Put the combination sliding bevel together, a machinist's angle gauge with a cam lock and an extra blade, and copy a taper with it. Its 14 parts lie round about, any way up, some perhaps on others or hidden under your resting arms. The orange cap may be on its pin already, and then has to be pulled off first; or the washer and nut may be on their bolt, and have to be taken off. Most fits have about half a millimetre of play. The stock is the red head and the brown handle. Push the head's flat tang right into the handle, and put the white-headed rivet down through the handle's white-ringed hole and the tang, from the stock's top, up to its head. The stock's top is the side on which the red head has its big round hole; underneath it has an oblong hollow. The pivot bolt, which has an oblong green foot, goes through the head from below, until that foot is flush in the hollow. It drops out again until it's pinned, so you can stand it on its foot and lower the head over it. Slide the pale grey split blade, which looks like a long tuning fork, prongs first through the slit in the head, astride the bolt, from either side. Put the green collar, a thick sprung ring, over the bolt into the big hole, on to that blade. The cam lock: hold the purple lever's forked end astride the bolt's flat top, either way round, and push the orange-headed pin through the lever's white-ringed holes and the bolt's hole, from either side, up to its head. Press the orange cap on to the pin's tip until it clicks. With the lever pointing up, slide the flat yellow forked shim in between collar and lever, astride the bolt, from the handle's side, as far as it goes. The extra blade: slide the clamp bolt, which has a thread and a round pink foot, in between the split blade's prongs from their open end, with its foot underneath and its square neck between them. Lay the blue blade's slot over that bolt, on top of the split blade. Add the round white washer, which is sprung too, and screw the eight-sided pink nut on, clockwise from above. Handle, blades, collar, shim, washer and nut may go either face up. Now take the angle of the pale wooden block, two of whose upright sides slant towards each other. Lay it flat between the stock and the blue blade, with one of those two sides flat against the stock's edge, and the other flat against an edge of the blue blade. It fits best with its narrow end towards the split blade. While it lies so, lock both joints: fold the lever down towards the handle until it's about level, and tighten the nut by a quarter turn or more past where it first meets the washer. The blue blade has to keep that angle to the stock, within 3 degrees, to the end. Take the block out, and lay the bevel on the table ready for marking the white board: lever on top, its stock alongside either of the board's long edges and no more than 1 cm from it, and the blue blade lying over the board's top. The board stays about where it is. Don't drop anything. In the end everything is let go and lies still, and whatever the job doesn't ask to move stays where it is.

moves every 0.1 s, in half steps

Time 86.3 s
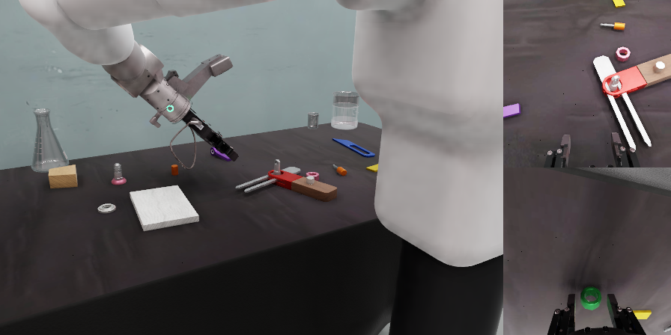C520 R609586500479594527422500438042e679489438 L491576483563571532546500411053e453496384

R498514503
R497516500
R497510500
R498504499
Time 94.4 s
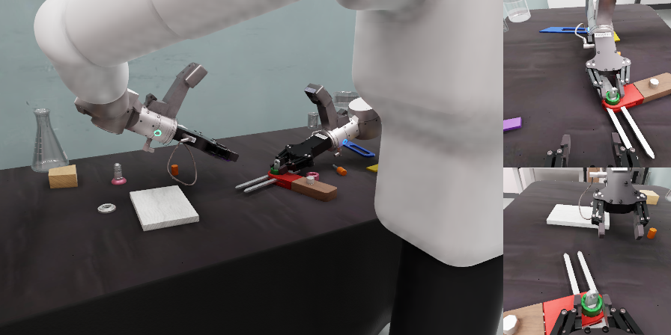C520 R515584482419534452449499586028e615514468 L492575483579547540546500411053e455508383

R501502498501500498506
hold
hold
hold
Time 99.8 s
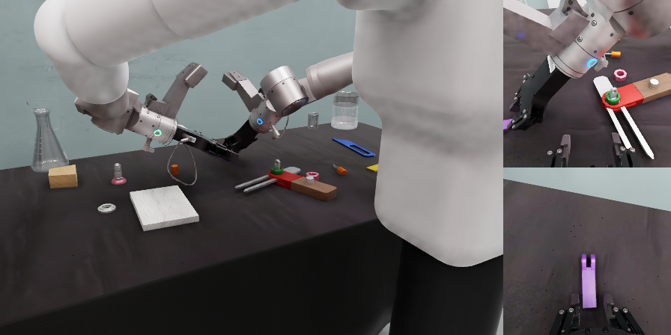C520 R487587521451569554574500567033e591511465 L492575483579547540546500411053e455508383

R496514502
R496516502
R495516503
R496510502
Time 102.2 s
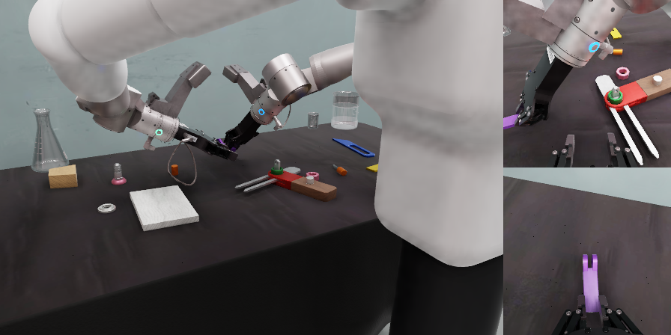C520 R489581515450573546573506568018e596507468 L492575484576549543544510411034e454506382

R550424437468492508490 L513472500538508530478
R551424439472492506490 L516470500536510529495
R549428435473492504490 L517466501536510529500
R549428435472494506490e577486505 L516466502538508530500
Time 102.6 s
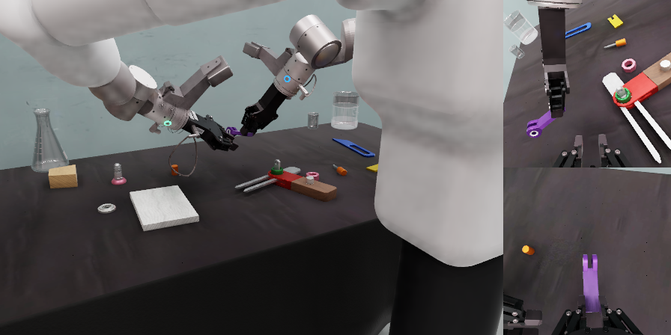C520 R500567501446580526569524569018e614501472 L494569485566552553533544416022e449500375

R551428433469492506490e576492501 L519462502538508530500
R550430430465492508490 L519462502536510529500
R530460462479496504490 L518464504536510529500
R507482498 L515466504536508531500e490496471
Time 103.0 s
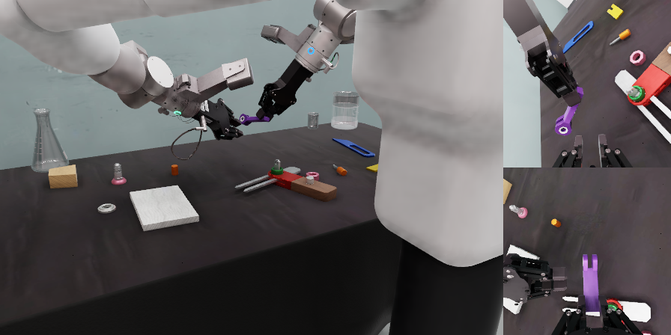C520 R507557490443581509565538566018e625499472 L497562487558551564514571431022e446496370

R499496502 L515468504536506531500e491502473
Re500518497 L515466504537508527500
Re501520496 L516474500536508529500
L512480502536506529500
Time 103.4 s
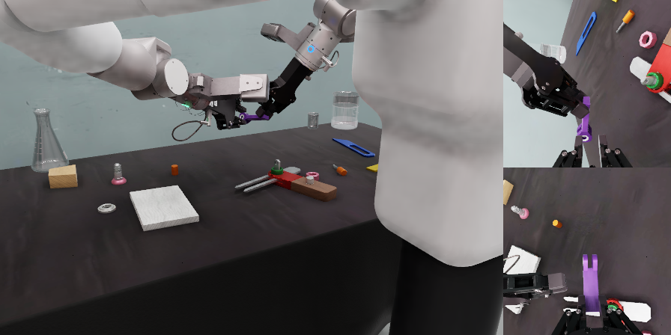C520 R507556490442581509565539566018e625500472 L499555488551543575492588454022e445496366

L510490497520506516500
L504502495
L500504497
L500504497
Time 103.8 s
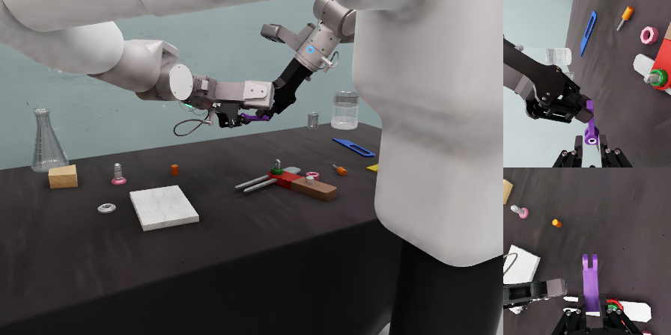C520 R507556490442581509565539566018e625501472 L500554488550541576487590459022e444496365

L498504499
L497504498
hold
hold
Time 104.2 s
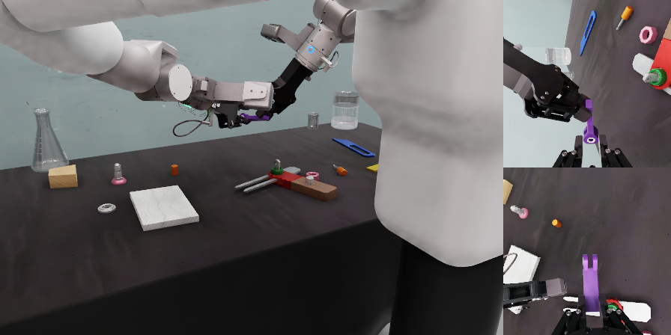C520 R507556490442581509565539566018e625501472 L500554488550541576487590459022e445496365

hold
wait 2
L508506512498498499500
L515510522
L518512525
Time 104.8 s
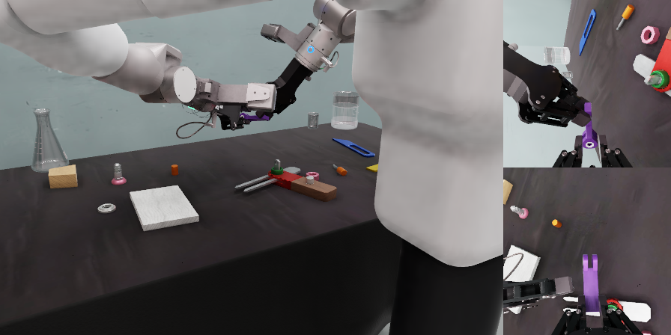C520 R507556490442581509565539566018e625501472 L502556490550542576488590458022e445497367

L512508517
L509504515
L509504515
L509504515
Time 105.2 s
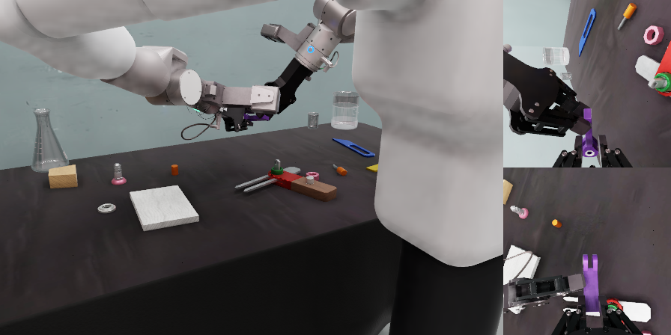C520 R507556490442581509565539566018e625501472 L503558493550542576488590458022e447498371

L510504513
L510504513
L510504513
L505500509
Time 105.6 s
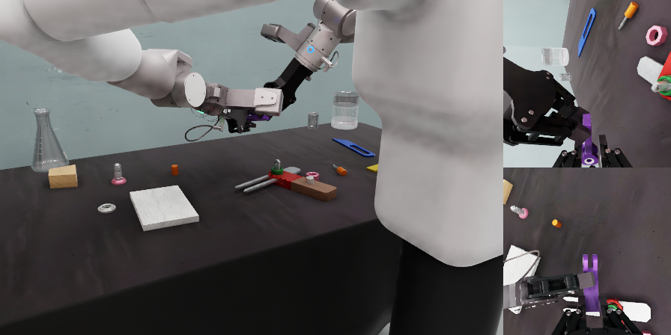C520 R507556490442581509565539566018e625501472 L505559495550542576488590458022e448499373

L502498504
hold
hold
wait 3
L502498501498498499478
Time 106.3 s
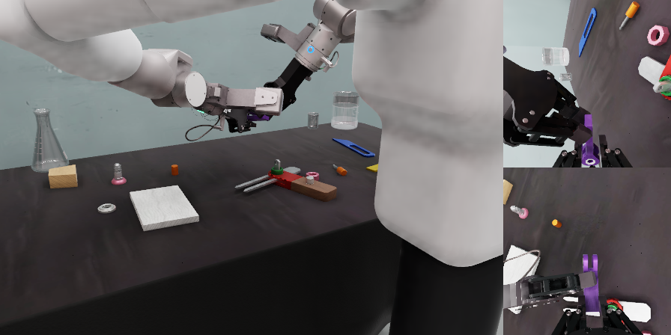C520 R507556490442581509565539566018e625501472 L505559495549542576488590458016e448499373

L502498501498498499478
L503500500500502500489
L503500500500502500492
L503500500500500500492
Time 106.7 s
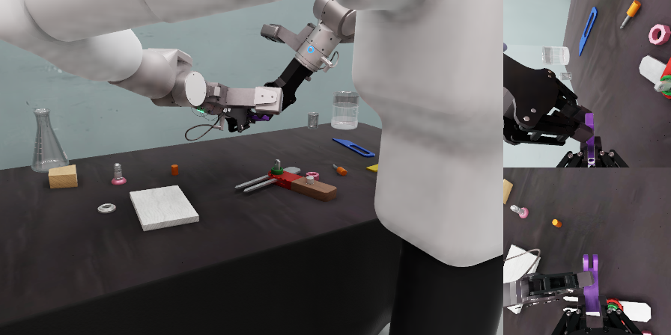C520 R507556490442581509565539566018e625501472 L504559496549542576488590458009e448499373

L500500500500500500492
hold
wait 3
R500500500502500501514
R500500500502500501514
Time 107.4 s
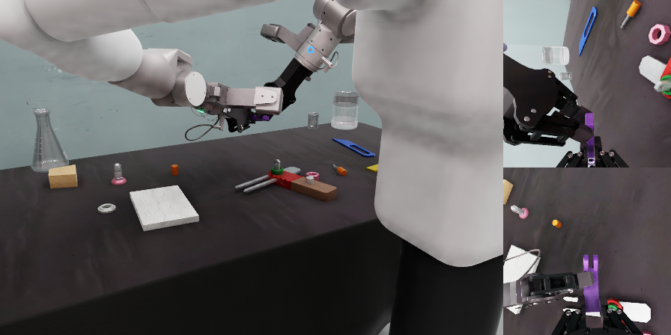C520 R507556490442581509564538566023e625501472 L505559496550542576488590458009e448499373

R500500500500500500511
hold
hold
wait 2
R506482499
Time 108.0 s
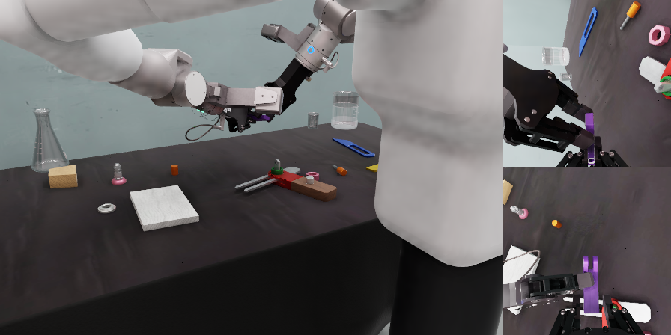C520 R507556490442581509565538566030e625501472 L505559496550542576488590458009e448499373

R512462497
R513448500
R514448501
R509468502e508502499
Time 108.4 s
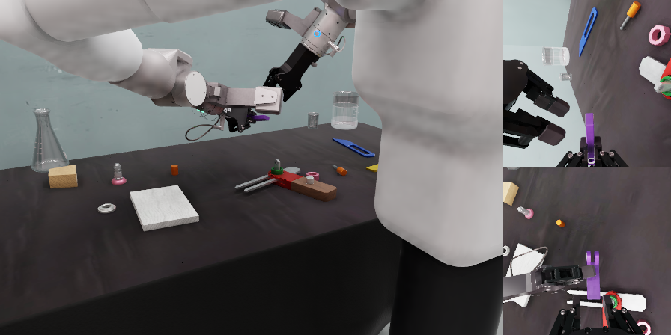C520 R510548490443581509565538566030e627498472 L505559496550542576488590458009e448499373

R502486501e501510498
R498502496
R499504494
hold
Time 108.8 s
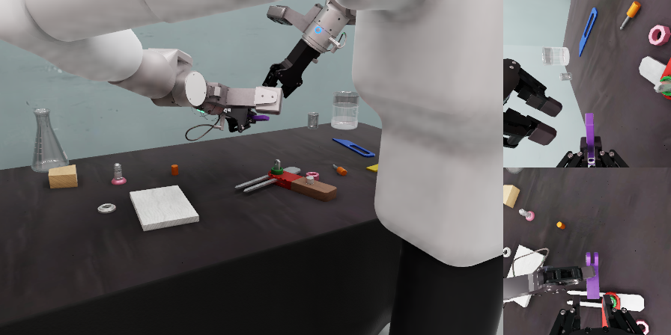C520 R510547490442581509565538566030e628499471 L505559496550542576488590458009e448499373

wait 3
R534524502512514497500
R567546502526528493500
R586566492526528490500
R587568487522524492500
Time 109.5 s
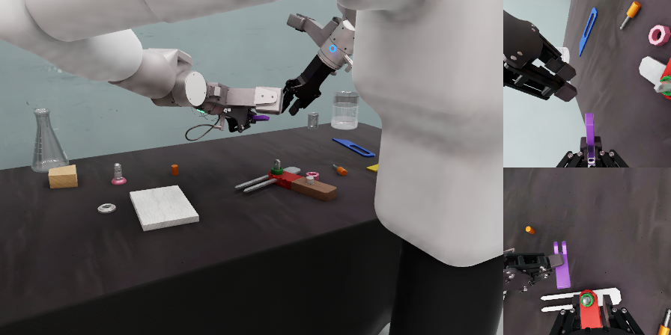C520 R523555491449579534577525559030e636503469 L505559496550542576488590458009e448499373

R589568491521522493500
R590568490519522492500
R591570491520524491500
R589568491520524491500
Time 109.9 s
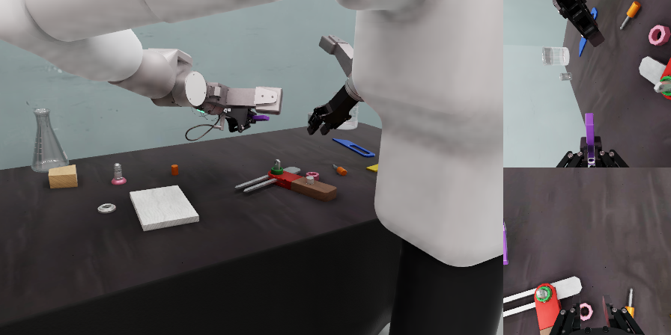C520 R540566492461573556588512547030e644508465 L505559496550542576488590458009e448499373

R590570487522526492500
R588568489525528492500
R560572492515520491500
R531572499508512493500
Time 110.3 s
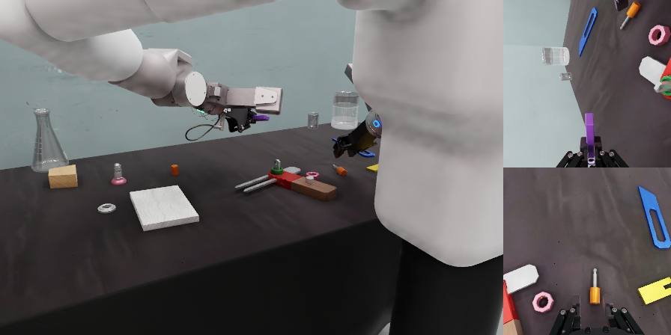C520 R554579491474565571594502533030e645514463 L505559496550542576488590458009e448499373

R515540510507508495500
R509518502
R499498504e505508494
R499494507e513518487
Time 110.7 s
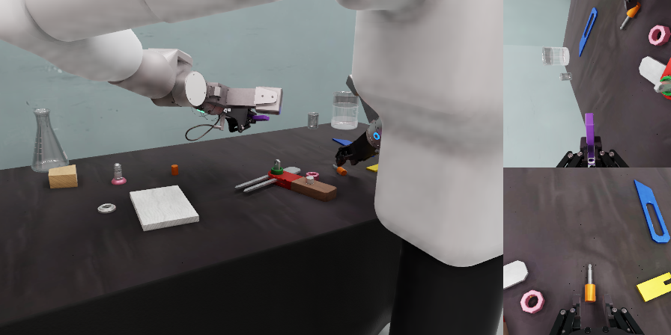C520 R556583491476565572595500532030e642513464 L505559496550542576488590458009e448499373

R501498506e515524484
Re517526482
Re517526482
Re517526482
Re517526482
Re517526482
R498512506
R497520510
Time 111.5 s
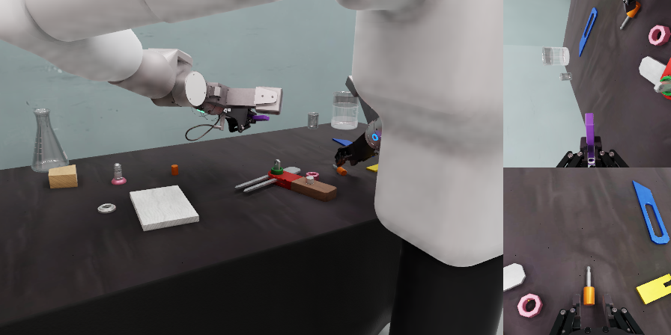C520 R556584493477564573595500530030e641513464 L505559496550542576488590458009e448499373

R497520510
R498514506
R499514502
R498516503
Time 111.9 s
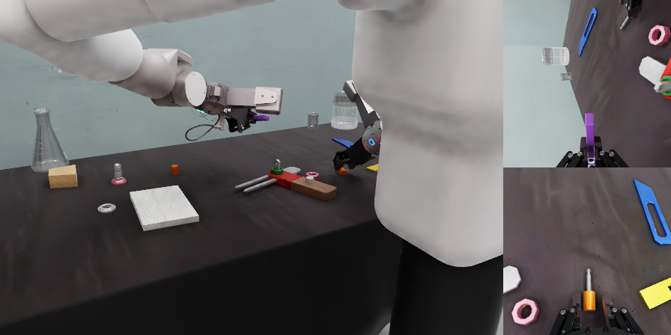C520 R555586495477564573595499530030e640514465 L505559496550542576488590458009e448499373

R498516503
R499516504
R498516503
R500510500
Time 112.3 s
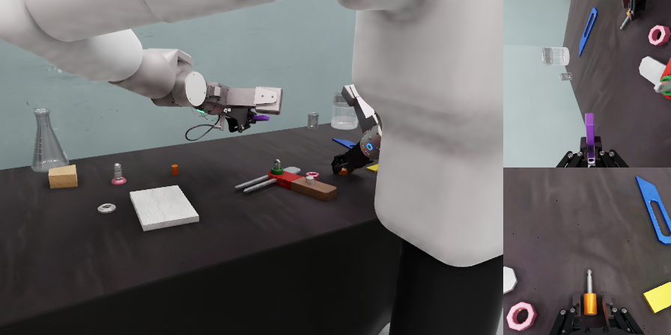C520 R555589496477564573595499530030e639515465 L505559496550542576488590458009e448499373

R500506497
R500504497
hold
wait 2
R500502497499502502470
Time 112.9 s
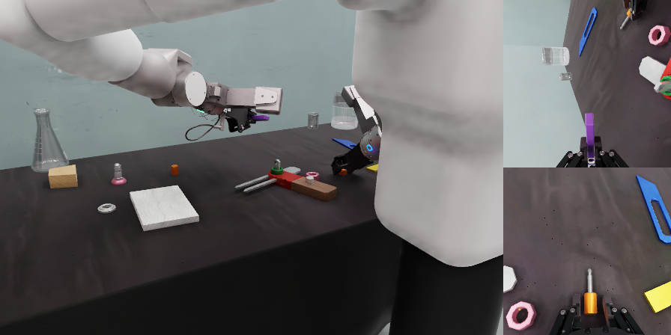C520 R555589496477564573595500530024e639515464 L505559496550542576488590458009e448499373

R500502497499502502470
R500500500500500500482
R500498500500500500487
R500498500500500500487
R500498500500500500487
R500470500
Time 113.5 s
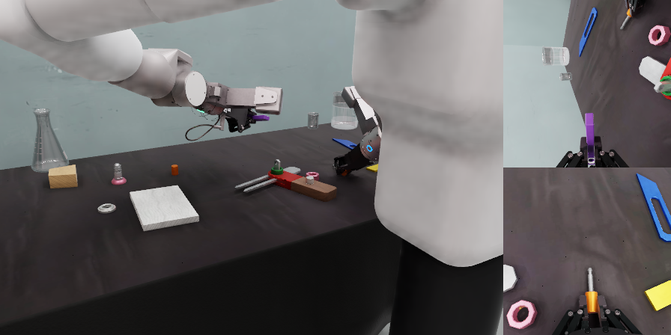C520 R555589495478565573596500530014e639515465 L505559496550542576488590458009e448499373

R500440500
R495448503
R495476506
R500496503
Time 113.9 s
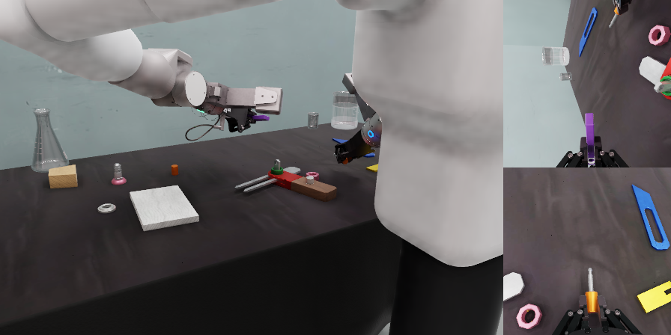C520 R555583495478564573596500529014e641512465 L505559496550542576488590458009e448499373

hold
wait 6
R491500498504476498490 L507502495489496481492
R484500498507452498490 L512504489477492464492
R494502501508448496490 L513508487476490460492
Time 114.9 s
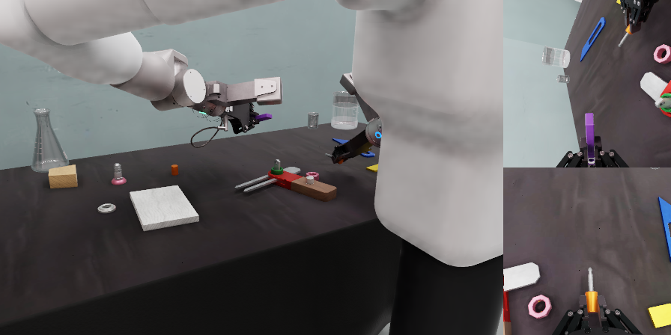C520 R551582494461562568586498551014e647508463 L507559494554541574505586449009e448501373

R498498503508450496490 L513508487476490460492
R493498502508448496490 L515512484474490459492
R490496503510448497490 L515510484476490460492
R493498509510450497490 L519512482476490460492
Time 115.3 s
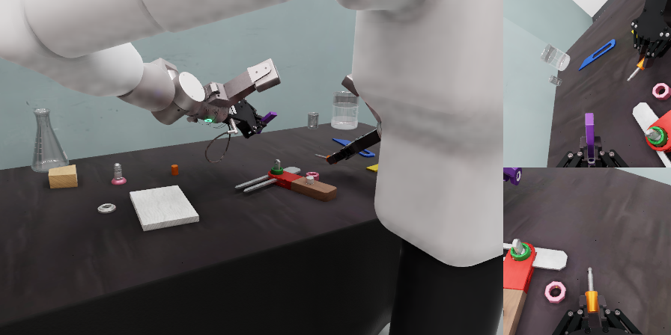C520 R547582492436559549558494582014e657501460 L510560491560537571534569436009e448504372

R490500510510450497490 L519512482477490459492
R488498511511450496490 L521512481475492457492
R487498510511448496490e509494495 L518512481474492459492
R485496509511448499490e499498502 L515510484476490460492
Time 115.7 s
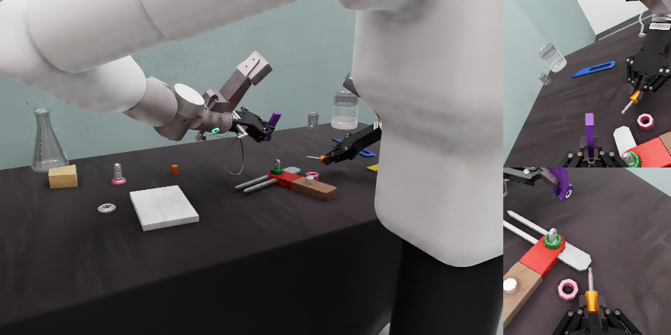C520 R543581491422558524520487597014e660497458 L514562488566530569556542428009e449509370

R484498510510450500490 L518510484476490460492e507532482
R484500508510448497490 L517512482474490459492e508534483
R481498508510448497490 L517508485475490457492
R481498508511448499490 L512520489481492467492
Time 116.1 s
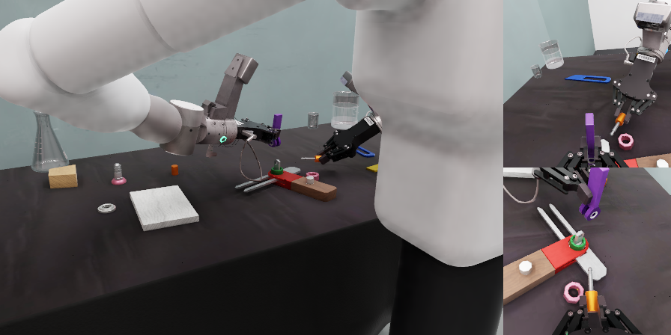C520 R539581490419558495481481596014e654497462 L517564485569522569569510428009e451514367

R481500505511446499490 L509530492486494473492
R479500507510446497490 L505522494491498485492
R479500507510446497490 L502510497
R479496507511446499490e418524526
